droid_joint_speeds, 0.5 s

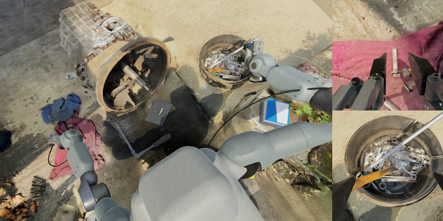R joints -16 -18 -47 106 122 -16 28, 375 -647 405, 48 -33 -81, -56 -83 1, 100. L joints 33 -73 -16 -40 -64 16 -46, 596 474 79, 34 46 -82, 81 -59 1, 28. Camera 88 10 1462, 23 -15 -96, -54 -84 0

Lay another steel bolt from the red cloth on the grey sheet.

[0.00, 0.00, 0.00, 0.00, 0.00, 0.00, 0.00, 0.00, -0.14, -0.06, 0.06, 0.39, 0.05, -0.14, 0.21, 0.76]
